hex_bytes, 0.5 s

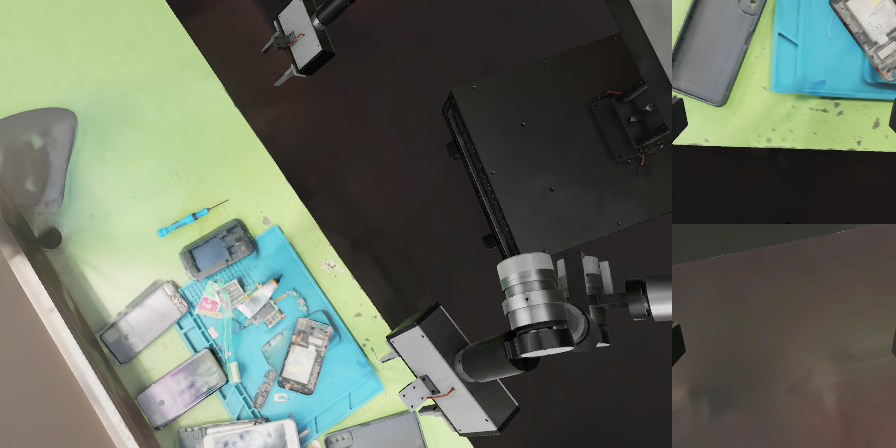R -151 1131 583, -68 68 -26, -35 1 94, 82. L 99 750 -99, -32 91 -24, -60 0 80, 82. Base. Camera 931, 0 98 17, 100 0 0

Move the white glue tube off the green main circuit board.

8008008008008008000288008008008008008000009307A67AB
